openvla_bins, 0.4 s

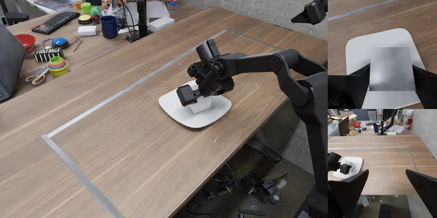R 437 -298 862, -55 13 82, 69 -48 54, 86. L 117 -42 932, -23 29 93, 90 -30 32, 61. Camera 643, -1 -74 -67

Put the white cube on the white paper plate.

128 128 128 128 128 128 255 127 131 130 128 128 128 137
